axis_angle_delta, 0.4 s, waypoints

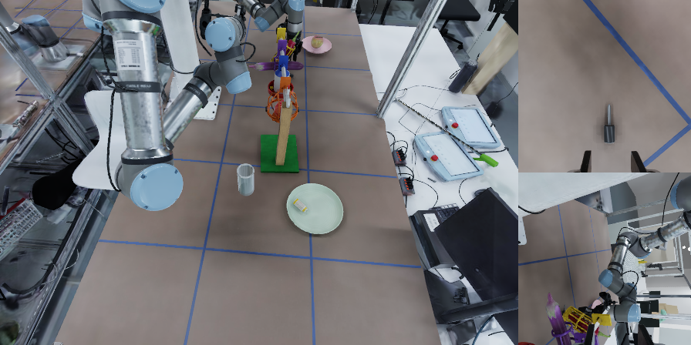R 285 -167 503, 6 92 -39, 16 38 91, 50. L 510 275 104, 4 -3 -100, 66 75 0, 45. Camera 406 -1129 996, -2 57 -82, 100 7 2

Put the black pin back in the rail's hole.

right position: 0.0 0.0 0.0; rotation: 0.82 -0.35 0.45 0.1; gripper: 5.0
left position: 0.4 -0.2 -8.4; gripper: 4.5
